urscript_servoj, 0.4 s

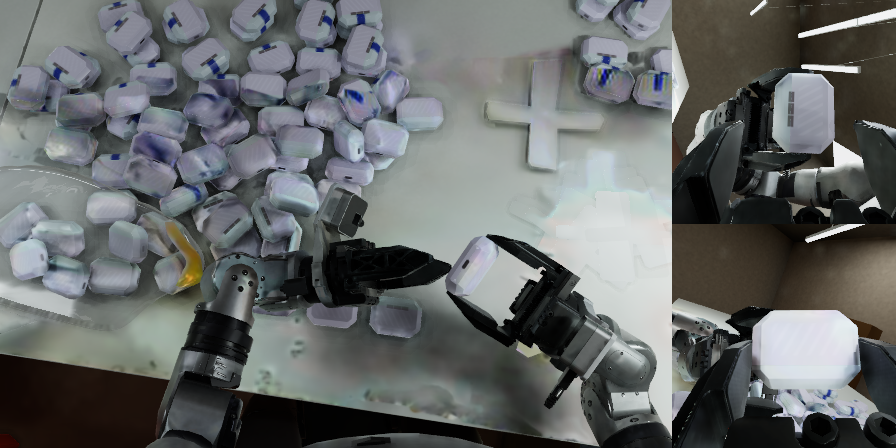R joints 10 -37 13 6 42 -61 52, 193 -122 182, 49 80 34, 71 -60 37, 58. L joints -30 5 -13 25 -73 70 -51, 206 -85 162, -4 -90 44, -5 44 90, 63. Camera 83 15 732, 28 -2 -96, -8 -100 0
servoj([0.1785, -0.6451, 0.2285, 0.1131, 0.7303, -1.0616, 0.9155]) # right
rq_move(74) # right
servoj([-0.5259, 0.0894, -0.2231, 0.4360, -1.2714, 1.2287, -0.8940]) # left
rq_move(59) # left

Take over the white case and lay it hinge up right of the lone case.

servoj([0.1797, -0.6398, 0.2325, 0.1237, 0.7455, -1.0631, 0.9176]) # right
rq_move(200) # right
servoj([-0.5189, 0.0840, -0.2431, 0.4317, -1.2750, 1.2273, -0.8956]) # left
rq_move(56) # left
